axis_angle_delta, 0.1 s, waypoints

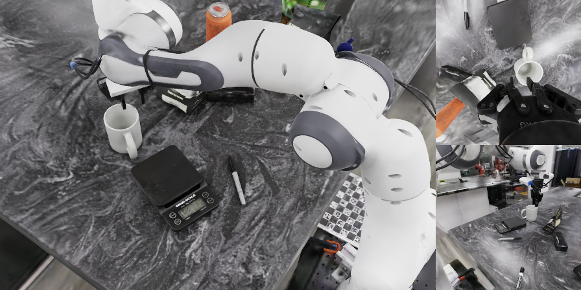R 659 -51 131, 0 0 -100, 61 79 1, 40. Camera 60 600 1186, 28 -50 -82, -87 -50 0

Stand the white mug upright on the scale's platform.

position: -0.5 0.1 0.1; rotation: 0.05 0.93 0.37 0.3; gripper: 4.0
